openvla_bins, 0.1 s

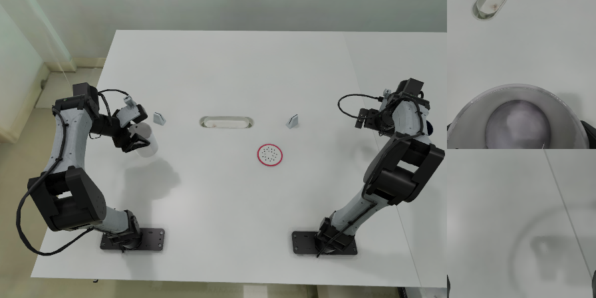R 526 -73 924, 15 16 98, 93 31 -19, 98. L -262 -49 837, 57 14 81, 47 75 -46, 80. Camera 899, 0 -50 -87

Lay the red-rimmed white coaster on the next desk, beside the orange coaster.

117 130 129 127 125 122 255 128 128 128 128 128 128 190
